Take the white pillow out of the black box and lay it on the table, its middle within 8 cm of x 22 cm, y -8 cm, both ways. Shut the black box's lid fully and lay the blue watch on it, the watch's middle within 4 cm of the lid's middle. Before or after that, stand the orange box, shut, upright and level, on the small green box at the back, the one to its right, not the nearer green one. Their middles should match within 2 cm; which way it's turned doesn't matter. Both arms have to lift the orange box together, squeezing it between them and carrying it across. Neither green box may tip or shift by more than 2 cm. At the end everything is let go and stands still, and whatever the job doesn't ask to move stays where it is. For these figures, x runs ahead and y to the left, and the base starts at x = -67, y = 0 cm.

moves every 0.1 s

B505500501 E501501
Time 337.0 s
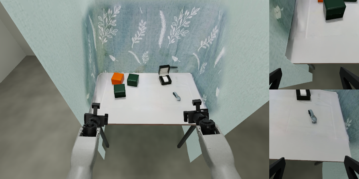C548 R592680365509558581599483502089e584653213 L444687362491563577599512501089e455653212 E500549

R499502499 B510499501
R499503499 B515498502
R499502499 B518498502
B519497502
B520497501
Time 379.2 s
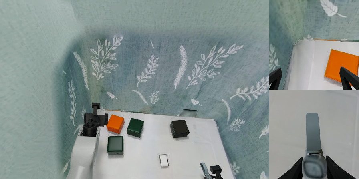C548 R600716282500580560599493509034e605626151 L442687364492563577599512500089e452653213 E500549

R502501499
R503500499
R503500499
R502500500
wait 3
R497500515
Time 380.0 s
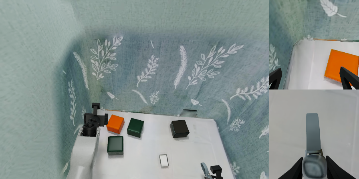C548 R600716282500581559599493509034e606627153 L442687364492563577599512500089e452653213 E500549

R494499530
R491496542
R492494544
R492496541
R491499538
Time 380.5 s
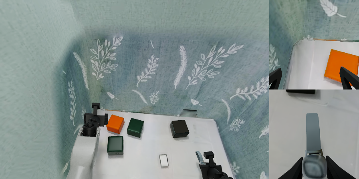C548 R598716299501581559599492510034e605635165 L442687364492563577599512500089e452653213 E500549

R490499539
R489497541
R488497541
R488497540
R488498539
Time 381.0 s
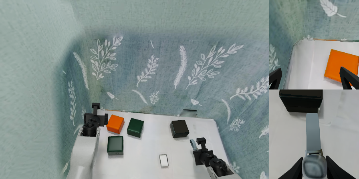C548 R594716317500581558599492510034e603643181 L442687364492563577599512500089e452653213 E500549

R489497540
R488497540
R488497541
R488497540e496508536
R488497540e497507537
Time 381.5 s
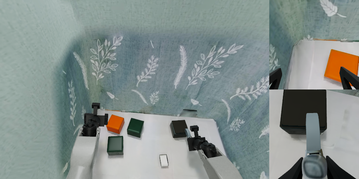C548 R589715336501581559599492510034e600648198 L442687364492563577599512500089e452653213 E500549

R489496540
R491496540
R491498537
R487501532
R487502525
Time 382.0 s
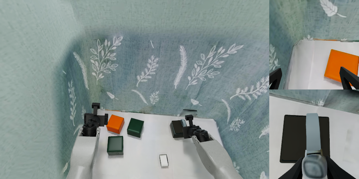C548 R587715353501581559599492509034e598650214 L442687364492563577599512500089e452653213 E500549

R490501521
R492501513e500500513
R492505506e502499507
R495508501
R502509500
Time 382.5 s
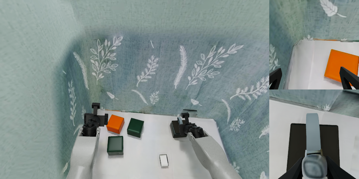C548 R583717357500581559599493510034e597650219 L442687364492563577599512500089e452653213 E500549

R503508501
R500506501
R500506501
R498506501
R498505501
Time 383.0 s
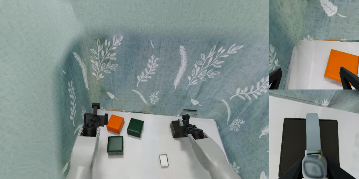C548 R585722356501581558599493509034e597650220 L442687364492563577599512500089e452653213 E500549

R497502502e504499502
R497500502e504499502
R498499502
hold
hold
hold
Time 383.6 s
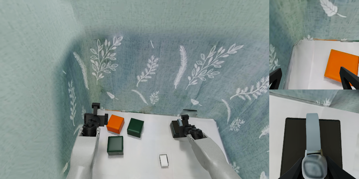C548 R584722356500581559599493510034e598650220 L442687364492563577599512500089e452653213 E500549

R500499501501500500527
R500499501501500500527
R500500500500500500517
hold
hold
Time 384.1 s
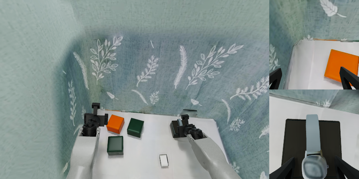C548 R584722356500581559599493510060e598650220 L442687364492563577599512500089e452653213 E500549

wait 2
R500484500
R500467500
R500456501
R500458501
R500476500
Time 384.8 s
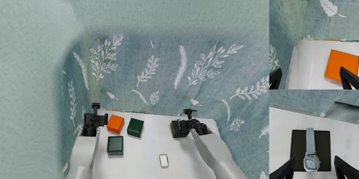C548 R584705358500580560599493509060e600649219 L442687364492563577599512500089e452653213 E500549

R499494498e508498499
R500504496e507498499
R502503497
R503501500
hold
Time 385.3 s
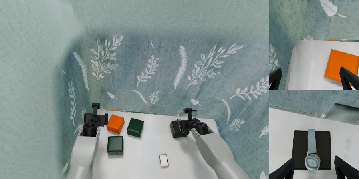C548 R584704357500580560599493509060e601649219 L442687364492563577599512500089e452653213 E500549

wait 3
R496501500500499501500e501500501
R485504502499498503500e498501505
R469508504498498505500e492502511
R450510507497497508500e486503517
R437507511497495510500e481503523
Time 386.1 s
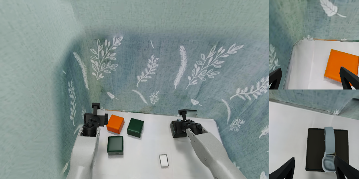C548 R572709357492583556599500514060e599649222 L442687364492563577599512500089e452653213 E500549

R422507512496494512500e476504527
R412506510495494513500e473503530
R407503509495493512500e471501532
R406499508495492512500e470499534
R407496506495492511500e470497535
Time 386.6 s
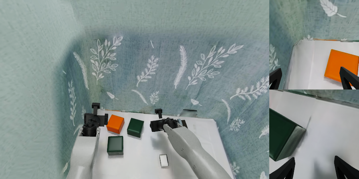C548 R530714359469584544594522525060e588649237 L442687364492563577599512500089e452653213 E500549

R410493504495492510500e470496535
R414492501495492509500e470494535
R420490499495493508500e471492533
R428489498495493506500e473491531
R437489498496493504500e475491528
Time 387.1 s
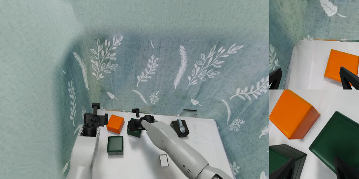C548 R492713357454583530587536534060e577646251 L442687364492563577599512500089e452653213 E500549

R447490498497494503500e478491524
R456491498497496503500e482492519
R468492498498497502500e486494514
R479494499e490496508
R488495500e494498504
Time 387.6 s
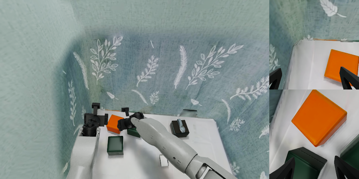C548 R478710356450583525584539538060e571643259 L442687364492563577599512500089e452653213 E500549

R493497500
R494498499
R493498498
R493498498
R494498499
R495498499
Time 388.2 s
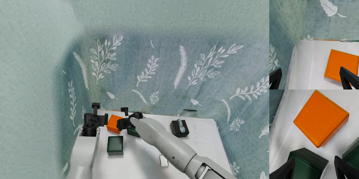C548 R477710356450583525584540538060e570643260 L442687364492563577599512500089e452653213 E500549

R498499499
hold
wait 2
R500507500500499500495
R500514500500499500495
R501518499500500500490
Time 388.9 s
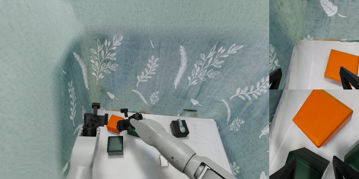C548 R476714355449583524583540538053e570643260 L442687364492563577599512500089e452653213 E500549

R501516501500500500490e503496509
R500515500500500500490e503495510
R503514503500500499490
R506515507501501499490
R505519504501500499490
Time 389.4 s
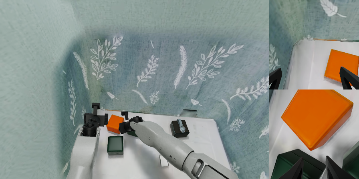C548 R477722355449583524583540538032e569641263 L442687364492563577599512500089e452653213 E500549

R499518500500500500490
R496517500500500500490
R491512501500500500490e490495509
R488507502500500500490e489494510
R485498505501500500492
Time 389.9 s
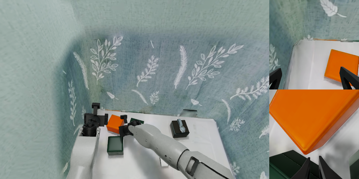C548 R474730354450583523584540537011e565640265 L442687364492563577599512500089e452653213 E500549

R483495504501500500494
R481497499500499501495
R480498499500499501495
R481499500
R479498501
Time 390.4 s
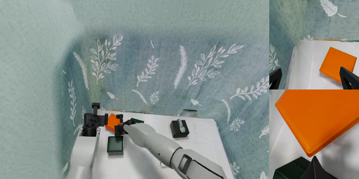C548 R466730354450583523584540537000e559638267 L442687364492563577599512500089e452653213 E500549

R486495499
R495493498501500500505
R504489498
R506483498e521502500
R511482498e525502502
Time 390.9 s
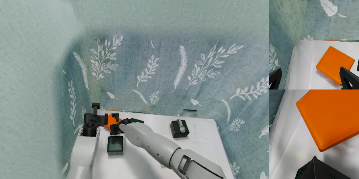C548 R461722352448582523583541538000e559639267 L442687364492563577599512500089e452653213 E500549

R515481502
R513488505
R507496503
R505502500
R506502500
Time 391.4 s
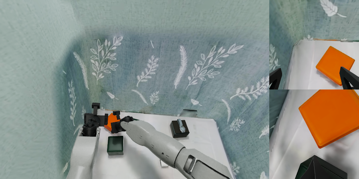C548 R463717354449582525583540538000e563639267 L442687364492563577599512500089e452653213 E500549

R506502500
R506503500
R505503500
R503502500
hold
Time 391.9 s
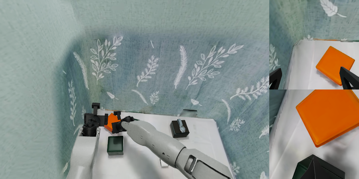C548 R465718354449583524583540538000e564638268 L442687364492563577599512500089e452653213 E500549

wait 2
R502500513501492500490
R504499525503484500500
R510496541505483498500
R507486551506484500500
R499486545506483500500
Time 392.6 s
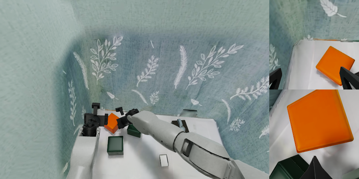C548 R470721364445582512570539560000e560628281 L442687364492563577599512500089e452654213 E500549

R493487538505481500500
R490487534505483501500
R490490529504485501500e421470513
R491491525504485500500e437485510
R490493516503489500500e459495508 L500502501
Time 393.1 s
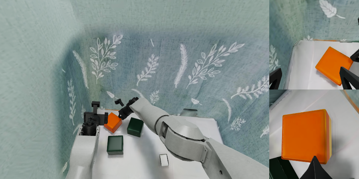C548 R474718371443582503554535577000e542617285 L445686359492563577599512500089e455656208 E500549

R490496511502492500500 L500506500
R491497511501493501500 L499503499
R495501511502494501500
R496503510502495500500 L500498501
R495503508501495500500e505515509
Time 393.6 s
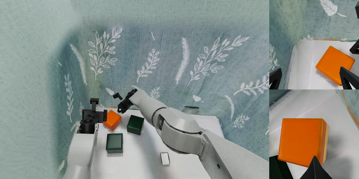C549 R469707379443582497545534583000e536609292 L442678361491563577599512501089e452655211 E500549

R497503508501495500500e506514509
R497501509502495501500 L499498501
R502501511502497500500
R503502507
R501502503e492501499 L501497499
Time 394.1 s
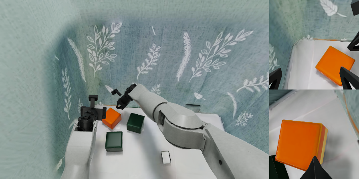C549 R468697380443582495540533585000e537604294 L441668360491563577599512501089e451652211 E500549

Re490499497 L501498499
R497501501 L501498499
R490498498
R491498497
R495499499
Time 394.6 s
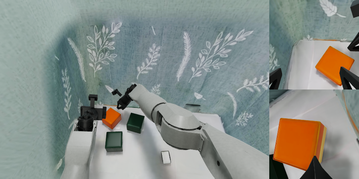C549 R468698380443582495540533586000e535603293 L441667360491563577599512501089e451652211 E500549

hold
R501501502
R502501501
hold
hold
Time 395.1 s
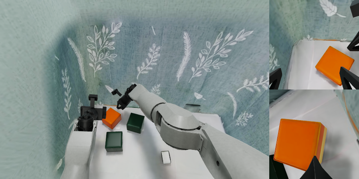C549 R468698380443582495540533586000e535603293 L441667360492563577599512501089e451652211 E500549

hold
L500501501e499501500
L503503502500500497500e499501501
L505506502501500494500e498501501
L507509504501500492500e497500501
L507513504501499490500e495500501
L509515504500498488500e494500501
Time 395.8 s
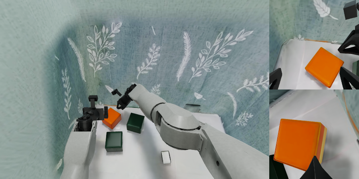C549 R468698380443582495540533586000e535603293 L446671361501563578600496501089e450652211 E500549

L510515505500497486500e494500502
L510516505500497484500e494500502
L508516504500496483500e493500502
L506518503499494483500e492500502
L505519503498493483500e492500502
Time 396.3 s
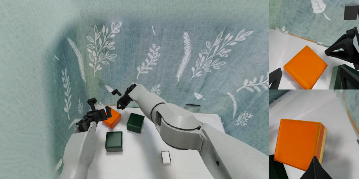C549 R468698380443582495540533586000e535603293 L451678363515560579593465509089e447651212 E500549

L504519503497493482500e492500503
L502519502497492482500e493500502
L500518501496491483500e493500502
L499519500495491485500e493500502
L498518500495492486500e493500502
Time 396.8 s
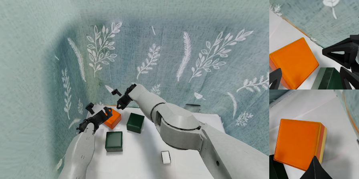C549 R468698380443582495540533586000e535603293 L453686364524558578574438524089e444651213 E500549

L497516499495492487500e494500502
L497515499496493489500e495500501
L498513499496495492500e496500501
L498511499496496494500e497500501
L498506500498497497500e498500501
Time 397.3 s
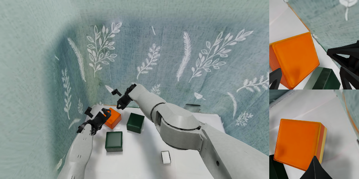C549 R468698380443582495540533586000e535603293 L453692363527559576560428535089e442650213 E500549

L498503501e498500501
L499503500
L499503500
L498503500
L498503500
hold
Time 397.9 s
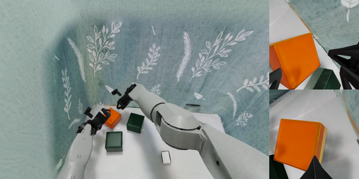C549 R468698380443582495540533586000e535604293 L452692363526559576560428536089e441651213 E500549

hold
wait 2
R500509502 L500511500
R501517504 L499522500
R501528503 L499532500
R501533501 L500534499
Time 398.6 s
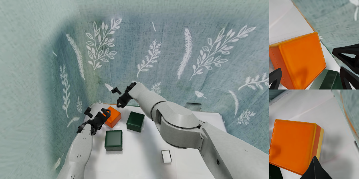C549 R475699381443582497541532586000e541606292 L459697362526560576560428536089e447654213 E500549

R501526500 L500525499
R501523500 L500520500
R501520501 L501518500
R501520500 L501517500
R501515500 L500514500
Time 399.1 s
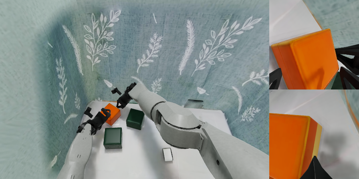C549 R467701386443582496540533586000e533608298 L451698369526560576560428536089e439656219 E500549

R501512500 L500511500
R501511500 L500509500
R501512500 L500510500
R501511500 L500510500
R501510500 L500508500
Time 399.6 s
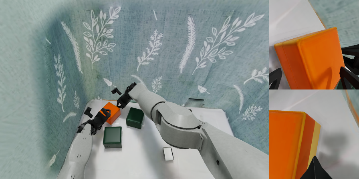C548 R471696381443582495540533586000e538602293 L456692363526560576560428536089e444650214 E500549

R500508499 L500507500
R500507500 L501505501
R500505500 L501503501
R500503500
R500503500
R501502500
R500502500 L500502500
R500502501 L500502500
R500503500 L500502500
R500503500 L500502500
R501502500 L500502500
R500502500 L499502500
R500502500 L500502500
R501502500 L500502500
R498502498 L502502502
R497503495 L503502505
R496502493 L505502507
